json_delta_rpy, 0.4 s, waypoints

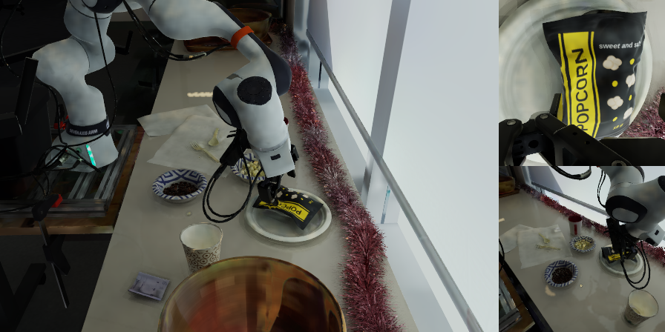R 575 -356 88, 23 32 -92, 53 75 39, 87. Camera 463 -1282 738, 2 85 -53, 100 -3 0

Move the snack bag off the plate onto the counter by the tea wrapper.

{"arm": {"position": {"x": -4.4, "y": -0.4, "z": -6.6}, "rotation": {"roll": -0.2, "pitch": 0.3, "yaw": 0.4}}}
